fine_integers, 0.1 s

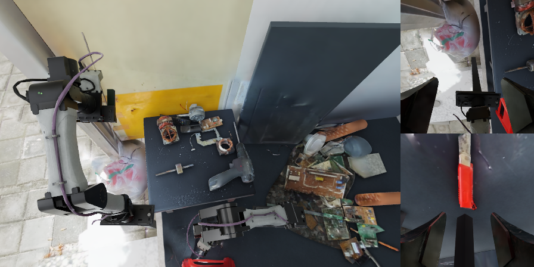R -9 -70 103, 0 2 -100, 51 86 1, 61. L 269 358 654, 46 2 -89, 2 -100 -1, 87. Camera -92 32 1255, 46 -1 -89, 1 -100 2
-859,-7049,10251,-8383,-30260,-249,6148,26914,35765,65433,-30333,-306,-7470,8700

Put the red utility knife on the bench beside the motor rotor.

-265,-8369,9926,-8515,-30657,357,6200,26895,35751,65446,-30339,-300,-7474,8700
